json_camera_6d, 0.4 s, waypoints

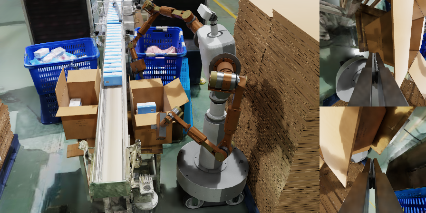R -141 -228 2474, 33 94 14, -54 7 84, 0. L -16 145 1913, -23 26 94, 3 -96 27, 0. Camera 1490, 0 -83 -56
{"right": {"position": [-0.141, -0.228, 2.474], "rotation": [-0.773, 0.348, -0.530, -0.543, 0.069, 0.837], "gripper": 0.000}, "left": {"position": [-0.016, 0.145, 1.913], "rotation": [-0.973, -0.088, -0.214, 0.027, -0.961, 0.274], "gripper": 0.000}}

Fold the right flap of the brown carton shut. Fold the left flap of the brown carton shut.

{"right": {"position": [-0.126, -0.209, 2.452], "rotation": [-0.772, 0.341, -0.537, -0.548, 0.071, 0.833], "gripper": 0.000}, "left": {"position": [-0.025, 0.118, 1.942], "rotation": [-0.972, -0.095, -0.214, 0.033, -0.961, 0.275], "gripper": 0.000}}
